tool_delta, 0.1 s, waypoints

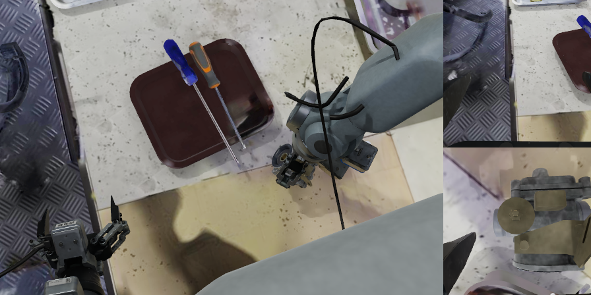R 136 1159 246, -10 99 5, -48 0 -88, 100. L -225 970 131, -17 57 81, 98 0 21, 101. Camera 1200, 0 97 22, 100 0 0

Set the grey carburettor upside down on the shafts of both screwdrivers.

R512509500498487501499
